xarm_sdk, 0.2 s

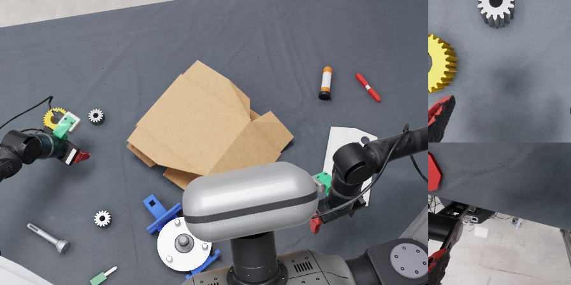R 154 -245 155, -29 5 -96, 21 -97 -11, 98. L 519 345 61, 33 -30 -90, -73 -68 -4, 95. Camera -26 80 1287, 36 -8 -93, -22 -98 0
right.set_servo_cartesian([154.0, -244.6, 155.4, -173.4, 15.8, 13.9])
right.set_gripper_position(850)
left.set_servo_cartesian([518.7, 345.1, 61.0, -177.5, -26.2, -48.4])
left.set_gripper_position(826)

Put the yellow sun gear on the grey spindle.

left.set_servo_cartesian([579.7, 364.2, 61.0, -178.9, -28.5, -33.7])
left.set_gripper_position(827)
